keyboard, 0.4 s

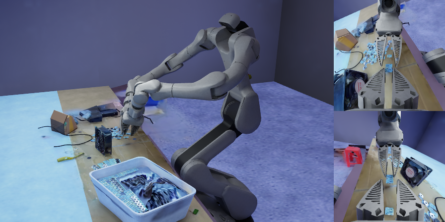R -207 760 1763, -2 48 -88, -97 -23 -11, 50. L -200 750 1727, -26 82 51, 97 24 11, 25. Camera 823, 0 34 94, 100 0 0

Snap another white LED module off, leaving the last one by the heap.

R> d1 s2 x50 L> x25
